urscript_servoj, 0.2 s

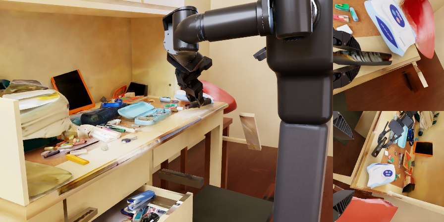R joints 35 -25 -78 -151 -28 70 70, 264 -440 402, 76 31 -57, 38 -92 0, 94. L joints -87 6 -106 -79 48 24 -21, 454 -226 218, 10 -66 -75, -92 23 -32, 31. Camera -146 1137 528, 47 -85 -23, -88 -48 0
servoj([0.6187, -0.4417, -1.3528, -2.6413, -0.4828, 1.2179, 1.2236]) # right
rq_move(0) # right
servoj([-1.5170, 0.0962, -1.8579, -1.3848, 0.8387, 0.4141, -0.3652]) # left
rq_move(170) # left

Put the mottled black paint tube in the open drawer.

servoj([-1.5022, 0.1228, -1.8020, -1.4203, 0.7964, 0.4598, -0.3897]) # left
rq_move(255) # left
